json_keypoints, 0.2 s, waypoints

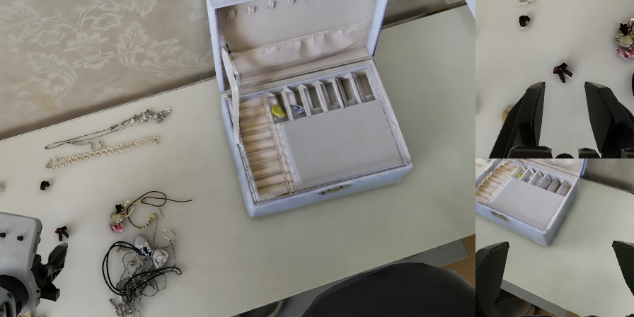R 173 -271 203, 74 36 -57, 40 -91 -5, 82. L 296 279 42, 55 -33 -77, -50 -87 1, 32. Camera 108 81 769, 30 -10 -95, -32 -95 0
{"right": {"points": [84.3, -313.8, 271.2, 152.9, -224.3, 205.8, 193.7, -317.4, 200.4]}, "left": {"points": [230.0, 318.0, 133.7, 283.4, 256.3, 42.0, 309.6, 301.5, 41.7]}}

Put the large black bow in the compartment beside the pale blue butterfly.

{"left": {"points": [233.2, 313.5, 129.2, 287.7, 253.6, 36.9, 313.0, 299.5, 36.9]}}
